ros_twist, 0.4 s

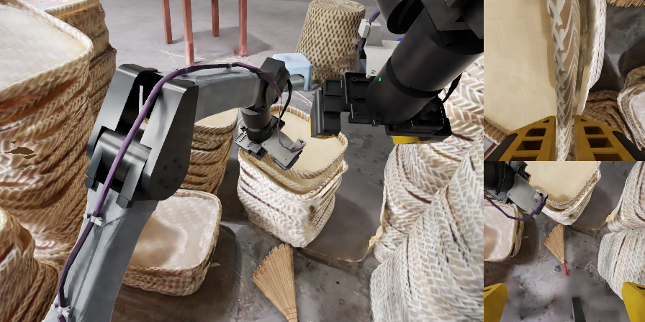R 278 -146 551, 46 2 -89, 3 -100 0, 93. L 489 -26 328, 36 -17 -92, -72 57 -39, 11. Camera -58 0 786, 74 3 -67, 8 -100 4

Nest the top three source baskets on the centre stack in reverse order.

right_twist: {linear: {x: 0.000, y: 0.000, z: 0.000}, angular: {x: 0.00, y: 0.00, z: 0.00}}
right_gripper: {position: 0.093}
left_twist: {linear: {x: 0.001, y: 0.001, z: 0.004}, angular: {x: -0.01, y: -0.01, z: 0.00}}
left_gripper: {position: 0.006}
